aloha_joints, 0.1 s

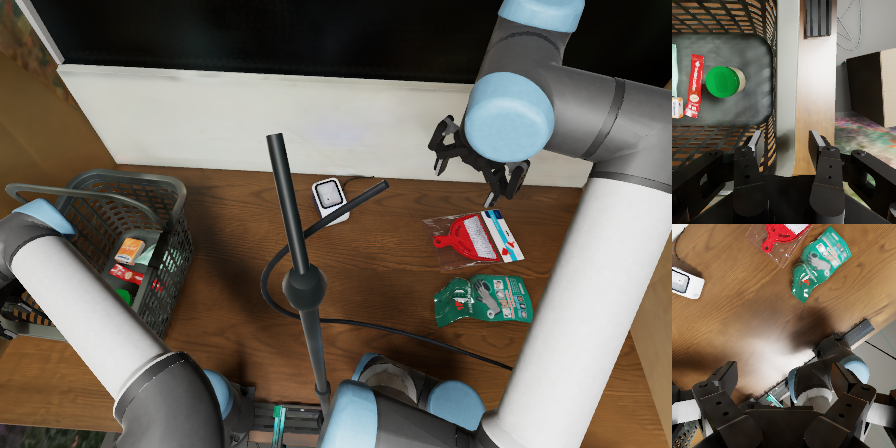R joints -200 -112 73 -51 -90 21, 276 -203 576, 0 0 -100, -66 -75 0, 85. L joints -128 -111 112 -92 -90 146, 105 600 329, 0 0 -100, -100 7 0, 42. Camera -145 -12 1081, 55 2 -83, 5 -100 1
[-2.236, -1.930, 1.961, -1.598, -1.575, 2.550, 0.50, -3.487, -1.956, 1.278, -0.893, -1.566, 0.370, 1.00]

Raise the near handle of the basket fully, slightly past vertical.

[-2.238, -1.929, 1.963, -1.607, -1.575, 2.550, 0.50, -3.487, -1.956, 1.278, -0.893, -1.566, 0.370, 1.00]
